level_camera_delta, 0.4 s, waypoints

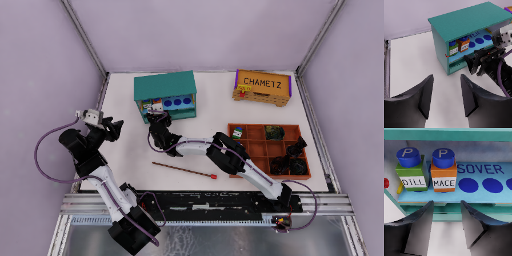R -175 835 559, -15 4 99, 99 -2 15, 46. L -316 696 429, 33 9 94, 94 0 -34, 45. Camera 954, -2 87 49, 100 2 0

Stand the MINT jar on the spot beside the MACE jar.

R606495463451515507507 L500500500500500500499
